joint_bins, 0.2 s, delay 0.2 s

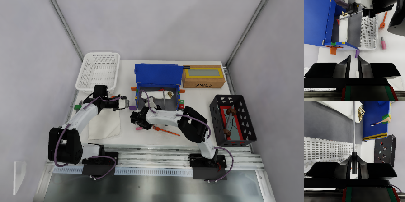R joints 66 119 86 -71 57 55, 245 -60 88, 72 -44 -53, 1 -76 65, 17. L joints -7 74 45 -25 52 76, 290 162 137, 27 -83 -48, -91 -6 -41, 20. Camera -171 2 960, 51 2 -86, 3 -100 0

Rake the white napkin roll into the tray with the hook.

130 128 127 125 127 132 0 128 128 128 128 128 128 61
